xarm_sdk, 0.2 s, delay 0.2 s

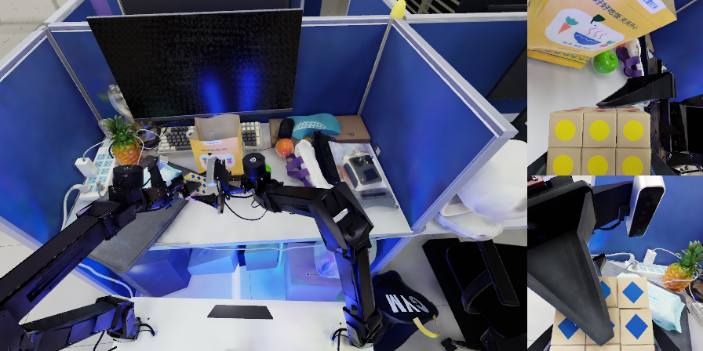R 328 145 211, -4 100 -7, 98 6 19, 56. L 325 156 213, 64 -61 -48, -10 -68 73, 56. Camera -118 -59 818, 63 1 -78, 2 -100 0
right.set_servo_cartesian([327.8, 145.1, 211.3, 110.5, -78.0, 162.5])
right.set_gripper_position(543)
left.set_servo_cartesian([325.0, 156.0, 213.1, 123.1, -29.3, 28.7])
left.set_gripper_position(546)

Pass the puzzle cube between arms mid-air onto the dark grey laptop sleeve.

right.set_servo_cartesian([327.7, 145.1, 211.8, 108.5, -77.9, 164.4])
right.set_gripper_position(850)
left.set_servo_cartesian([325.6, 157.2, 211.9, 123.5, -29.3, 28.9])
left.set_gripper_position(150)
